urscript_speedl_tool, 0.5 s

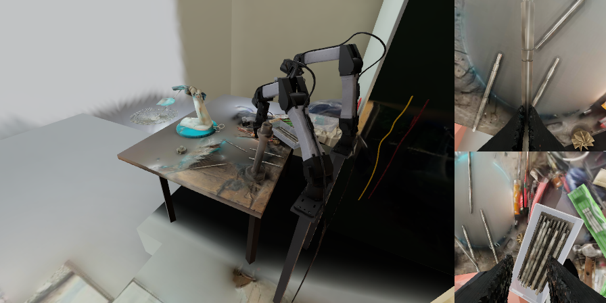R 329 388 1151, -33 94 4, 68 21 70, 33. L 168 526 960, -11 99 -1, 8 2 100, 6. Camera 645, 0 55 84, 100 0 0

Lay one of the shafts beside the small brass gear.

speedl(in_tool([-0.013, 0.050, 0.056, -0.09, -0.06, 0.06]), a=5) # right
rq_move(164) # right
speedl(in_tool([-0.096, 0.062, 0.066, -0.01, 0.06, 0.47]), a=5) # left
rq_move(255) # left
